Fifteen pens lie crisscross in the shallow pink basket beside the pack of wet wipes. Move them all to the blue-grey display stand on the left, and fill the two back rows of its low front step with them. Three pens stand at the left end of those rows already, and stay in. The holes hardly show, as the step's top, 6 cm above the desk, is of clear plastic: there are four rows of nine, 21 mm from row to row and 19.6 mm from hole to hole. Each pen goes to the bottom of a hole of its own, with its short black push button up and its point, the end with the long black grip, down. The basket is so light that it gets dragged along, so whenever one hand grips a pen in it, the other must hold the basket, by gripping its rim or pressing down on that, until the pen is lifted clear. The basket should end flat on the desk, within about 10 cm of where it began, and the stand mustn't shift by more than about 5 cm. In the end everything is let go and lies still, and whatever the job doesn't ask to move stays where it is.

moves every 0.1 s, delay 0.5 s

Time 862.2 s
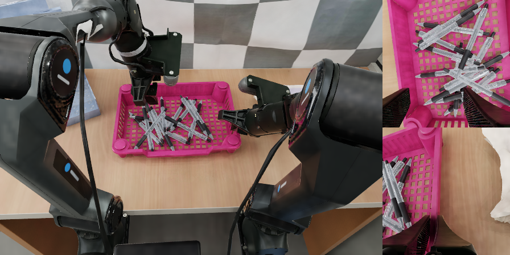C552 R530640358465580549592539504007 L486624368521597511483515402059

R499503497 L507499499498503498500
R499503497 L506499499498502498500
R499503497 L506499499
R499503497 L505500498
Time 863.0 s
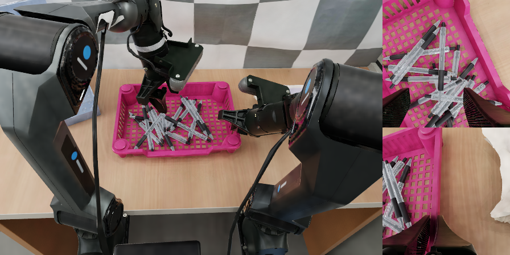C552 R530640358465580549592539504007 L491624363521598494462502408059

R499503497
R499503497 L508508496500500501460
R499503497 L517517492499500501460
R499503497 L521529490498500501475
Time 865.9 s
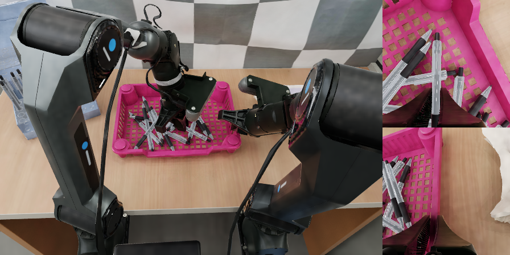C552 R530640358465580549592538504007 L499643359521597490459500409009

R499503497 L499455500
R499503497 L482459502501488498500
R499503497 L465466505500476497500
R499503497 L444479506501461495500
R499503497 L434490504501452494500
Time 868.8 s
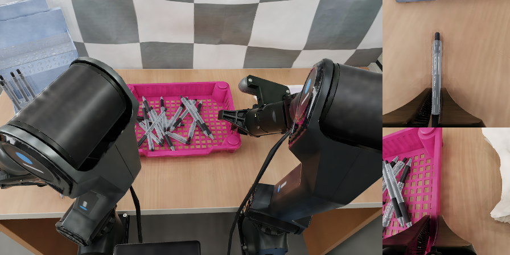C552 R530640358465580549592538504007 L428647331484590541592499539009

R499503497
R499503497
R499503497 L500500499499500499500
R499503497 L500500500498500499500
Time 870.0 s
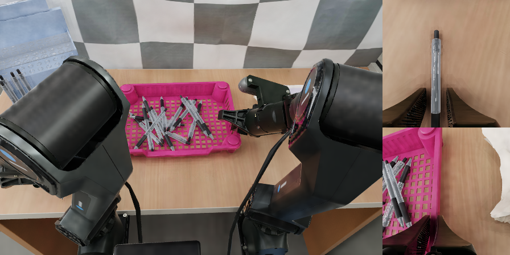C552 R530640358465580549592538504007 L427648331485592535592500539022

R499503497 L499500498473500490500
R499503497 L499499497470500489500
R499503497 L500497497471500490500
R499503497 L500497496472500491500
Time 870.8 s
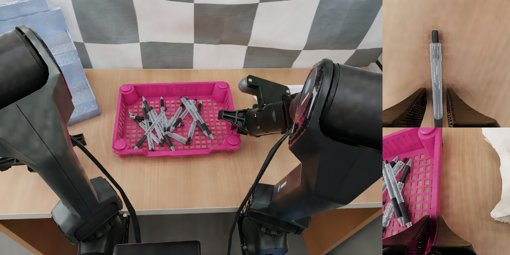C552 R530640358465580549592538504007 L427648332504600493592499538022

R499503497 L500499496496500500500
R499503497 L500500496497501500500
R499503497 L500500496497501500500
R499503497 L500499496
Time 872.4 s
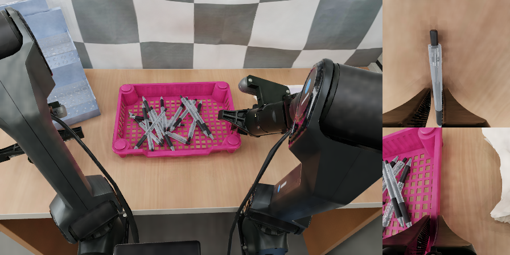C552 R530640358465580549592538504007 L426648331512595470592501538009

R499503497 L499476504504500501500
R499503497 L492471519518499510500
R499503497 L485472535532498519500
R499503497 L480467546543498526500
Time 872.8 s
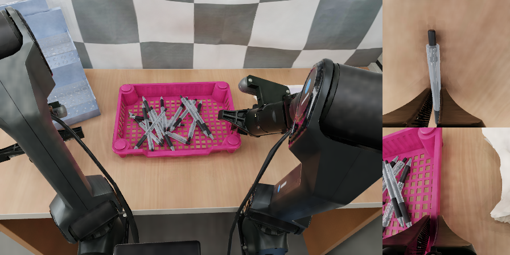C552 R530640358465580549592538504007 L427648331512595470592501538009

R499503497 L478462551549498529500
R499503497 L480448548551497529500
R499503497 L481438544552497529500
R499503497 L484429539552497529500
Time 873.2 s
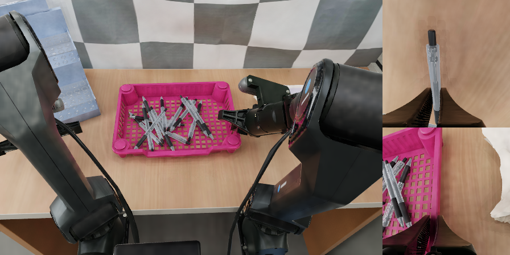C552 R530640358465580549592538504007 L425641334504598482592503539009

R499503497 L486424535553497528500
R499503497 L485432533550496525500
R499503497 L483441532548495522500
R499503497 L475471532536495515500
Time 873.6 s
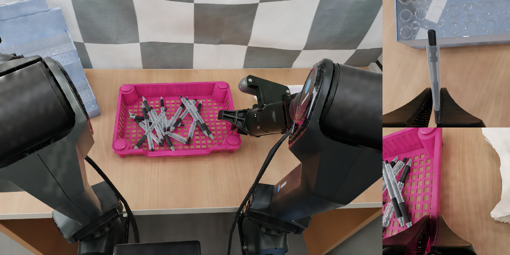C552 R530640358465580549592538504007 L419628348473590533589511544009

R499503497 L469497532525495509500
R499503497 L470509527515497505500
R499503497 L474511520509498504500
R499503497 L483500512506499504500
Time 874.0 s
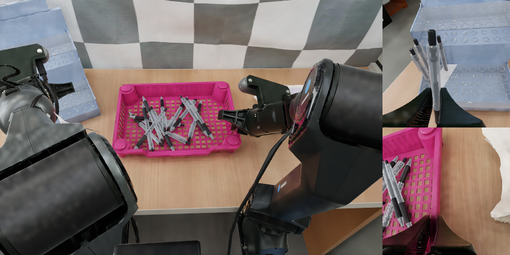C552 R530640358465580549592538504007 L415610359451552570585509552009

R499503497 L491492507505500503500
R499503497 L494489503504500503500
R499503497 L495488502504500503500
R499503497 L495488502504499503500
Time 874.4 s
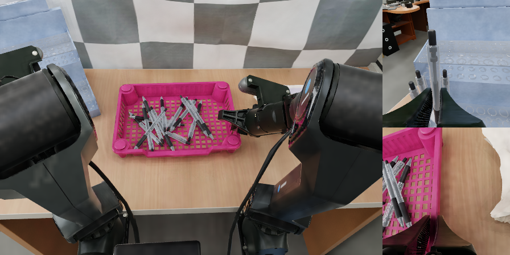C552 R530640358465580549592538504007 L407614368446536576582503557009

R499503497 L495488503504499503500
R499503497 L496490502504499502500
R499503497 L497492501503500502500
R499503497 L498496500
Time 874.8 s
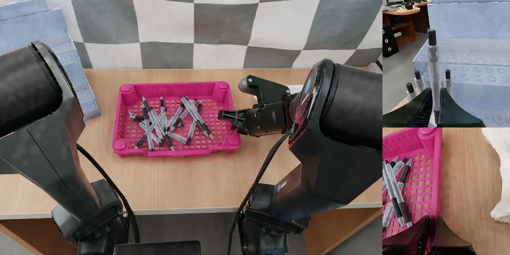C552 R530640358465580549592538504007 L406615369446535576582503557009

R499503497 L499498500
R499503497
R499503497
R499503497
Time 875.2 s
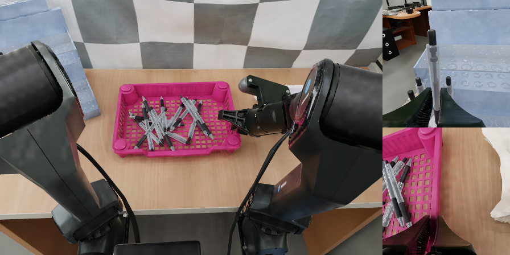C552 R530640358465580549592538504007 L405613369445531577582503557009

R499503497 L502502500499499500500
R499503497 L504505500498498501500
R499503497 L503507499
R499503497 L501510498
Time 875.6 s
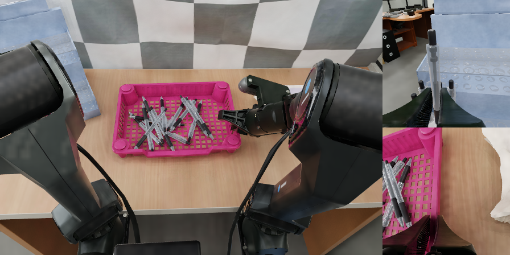C552 R530640358465580549592538504007 L404612369445531577582503557009

R499503497 L501514496
R499503497 L502516496
R499503497 L502513496
R499503497 L502512496
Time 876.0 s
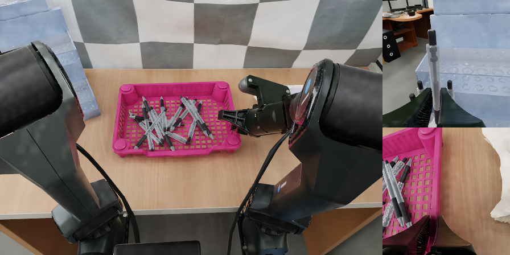C552 R530640358465580549592538504007 L405612370443530577581505558009

R499503497 L502513496499500498500
R499503497 L502515496
R499503497 L501515496
R499503497 L502515496
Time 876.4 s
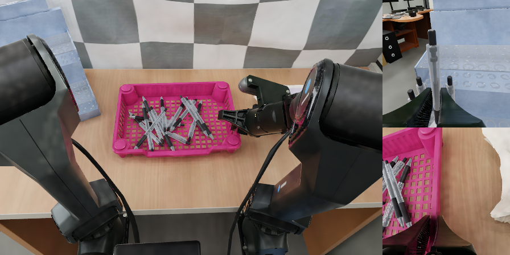C552 R530640358465580549592538504007 L404614370443530577581505558009

R499503497 L502515496499500498500
R499503497 L502515496
R499503497 L502514496499500497500
R499503497 L502512497
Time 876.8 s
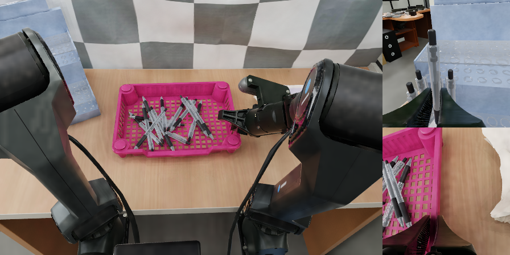C552 R530640358465580549592538504007 L404617370443530577581504559009

R499503497 L502513497
R499503497 L502514497500500497500
R499503497 L502514496
R499503497 L502514496500500497500
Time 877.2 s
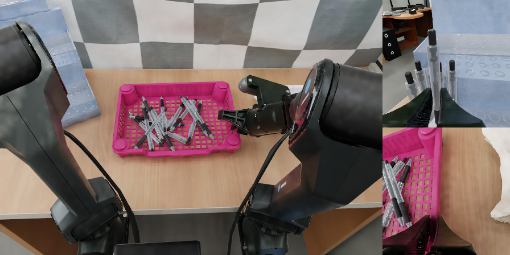C552 R530640358465580549592538504007 L404620369443530577581503559009

R499503497 L502514497
R499503497 L502514497500501497500
R499503496 L502514497500501497500
R499503497 L502514497500500497500
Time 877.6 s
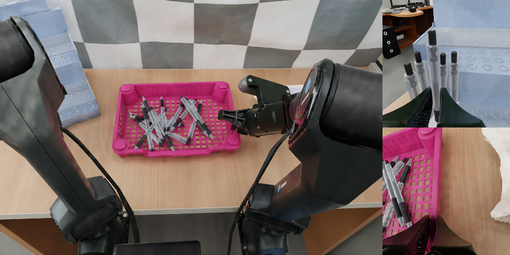C552 R530640358465580549592538504007 L403623369444531577581501559009

R499503497 L503511497
R499503497 L503508497
R499503497 L503506496
R499503497 L502506496
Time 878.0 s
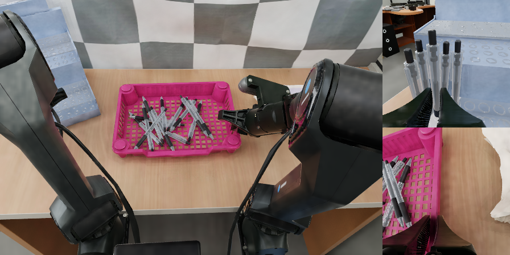C552 R530640358465580549592538504007 L403626369445531577581498559009

R499503497 L502506496
R499503497 L503506497
R500503497 L503505497
R499503497 L502503498
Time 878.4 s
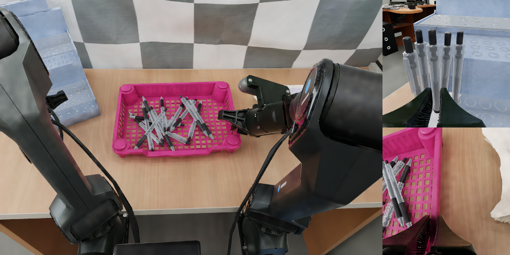C552 R530640358465580549592538504007 L403627369445531578581497559009

R499503497
R499503497
R499503497
R499503497 L500501499500500499505
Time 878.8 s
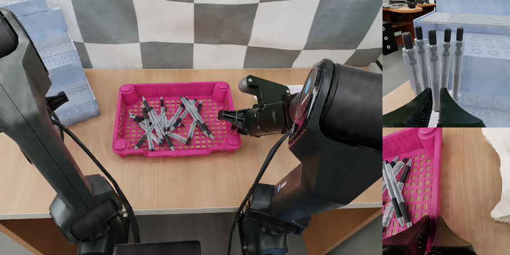C552 R530640358465580549592538504007 L403628369445532577581497559009

R499503497 L500501499500500499505
R499503497
R499503497
R499503497
R499503497
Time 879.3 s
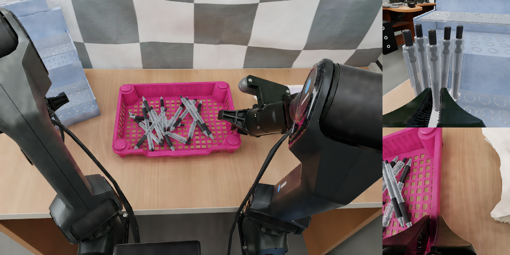C552 R530640358465580549592538504007 L404628368445532577581497559009

R499503497 L506497493
R499503497 L512493485499501500500
R499503497 L531491499493510499513
R499503497 L546491517488518498513
R499503497 L563494534481526497535
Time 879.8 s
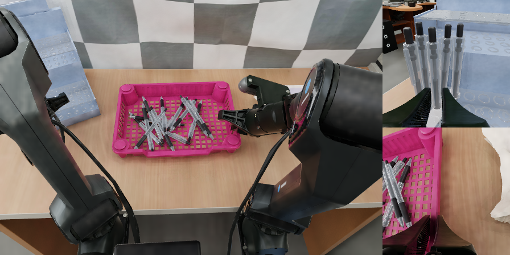C552 R530640358465580549592538504007 L404628368445532577581496559012

R499503497 L570495542477529498529
R499503497 L577495535472530499521
R499503497 L582495524469531501507
R499503497 L585498506465531503500
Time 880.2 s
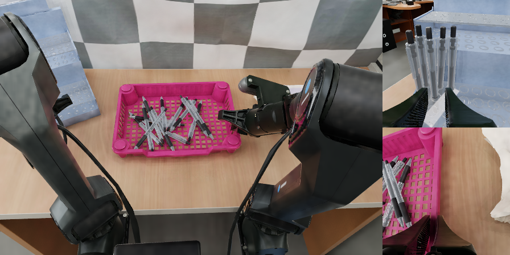C552 R530640358465580549592538504007 L412626367452537579585498553025

R499503497 L584500493463530504500
R499503497 L579501476460529507500
R499503497 L575500465458529511500
R499503497 L565500455457526514500
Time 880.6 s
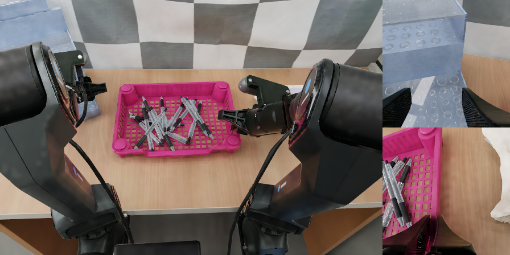C552 R530640358465580549592538504007 L437626380481562576598506519059

R499503497 L555497449458525517500
R499503497 L537494455467520516500
R499503497 L525492464476515513500
R499503497 L512493479487509508500
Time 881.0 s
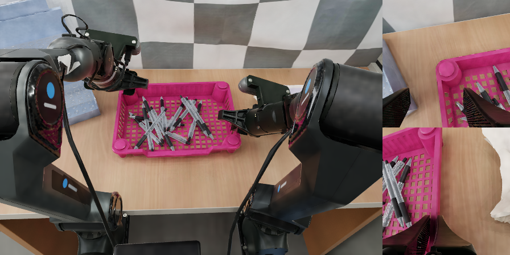C552 R530640358465580549592538504007 L464626376498589546598512482059

R499503497 L505495491494505504500
R499503497 L501496498498503502500
R499503497 L501497500
R499503497 L501497501
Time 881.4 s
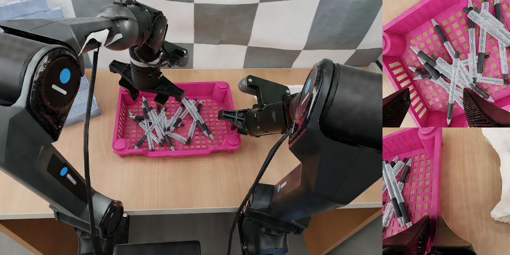C552 R530640358465580549592538504007 L480626362490599509588513455059

R499503497 L501497501
R499503497 L500498500
R499503497
R499503497
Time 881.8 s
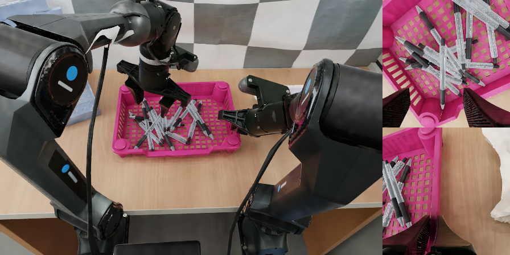C552 R530640358465580549592538504007 L481625360488599505587513452059

R499503497
R499503497
R499503497 L498510498496499502460
R499503497 L496521495492498505460
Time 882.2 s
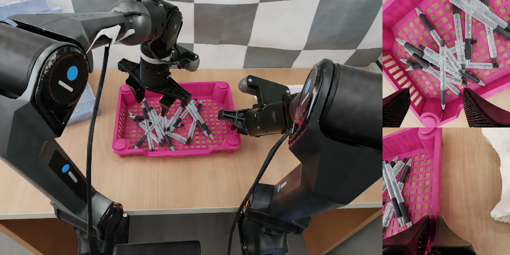C552 R530640358465580549592538504007 L481624360487599506586514450059

R499503497 L495531495489497506473
R499503497 L494537495489497507493
R499503497 L495536496492497505500
R499503497 L495533499496497503500
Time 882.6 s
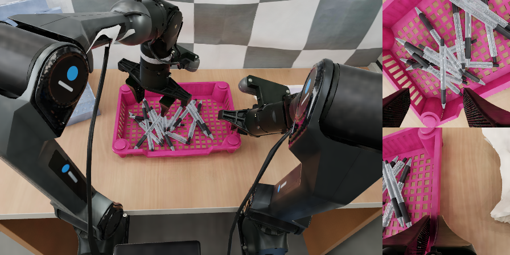C552 R530640358465580549592538504007 L481625360486599505585514450045

R499503497 L497527501
R499503497 L498522502
R499503497 L498514501
R499503497 L498508500
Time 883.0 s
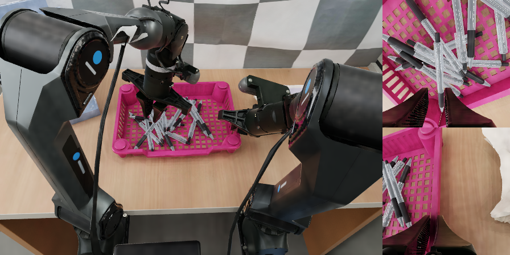C552 R530640358465580549592538504007 L480635358479597491585514449018

R499503497 L498504500
R499503497 L498503499
R499503497 L497503499
R499503497 L498503499
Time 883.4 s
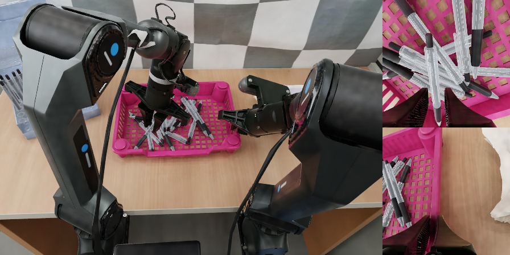C552 R530640358465580549592538504007 L480642358478597490584514448018

R499503497
R499503497
R499503497
R499503497
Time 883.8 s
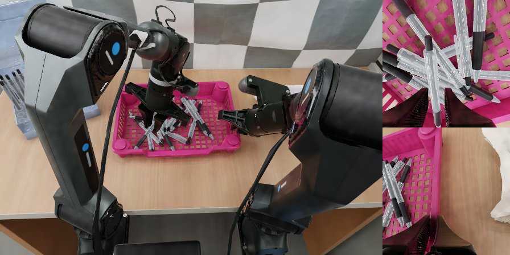C552 R530640358465580549592538504007 L480643358478597490585514449018

R499503497 L499500500500500500489
R499503497 L500500500500500500489
R499503497
R499503497
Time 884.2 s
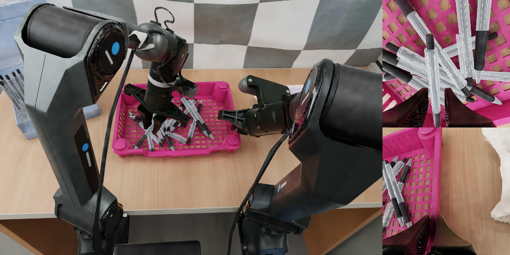C552 R530640358465580549592538504007 L479643358478597490585514450018

R499503497
R499503497
R499503497 L500489501
R499503497 L501478501501501499500
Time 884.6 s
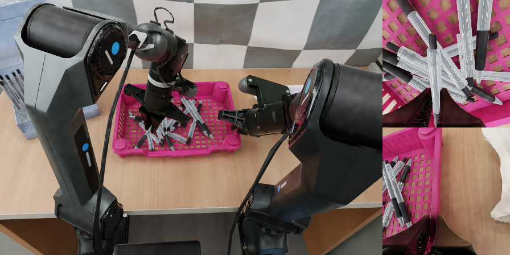C552 R530640358465580549592538504007 L479643358478597490586514450009

R499503497 L502465503505501496500
R499503497 L502455504508501494500
R499503497 L499454514519497486500
R499503497 L496456523529493479500
R499503497 L489456532538489475500
R499503497 L486455540544487475500
R499503497 L476451541547484479500
